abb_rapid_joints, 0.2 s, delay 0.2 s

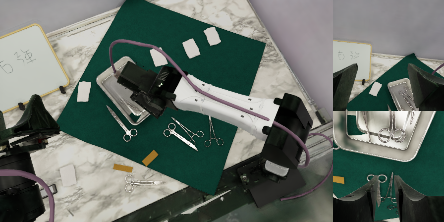R joints 40 114 95 -54 3 9, 323 -44 92, 25 14 -96, 50 -86 0, 28. L joints -19 56 50 13 -14 -12, 358 222 372, 99 -8 12, -10 -97 24, 88. Camera 155 -2 774, 21 -9 -97, -40 -91 0
T_ROB_R: MoveAbsJ [39.6,114.1,94.5,-53.7,2.9,8.6], vmax, fine, tool0;
T_ROB_R: g_MoveTo 28.1;
T_ROB_L: MoveAbsJ [-19.2,55.8,50.4,13.1,-13.8,-12.0], vmax, fine, tool0;
T_ROB_L: g_MoveTo 87.6;

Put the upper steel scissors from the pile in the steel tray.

T_ROB_R: MoveAbsJ [43.8,101.5,76.9,-46.4,4.9,13.2], vmax, fine, tool0;
T_ROB_R: g_MoveTo 29.1;
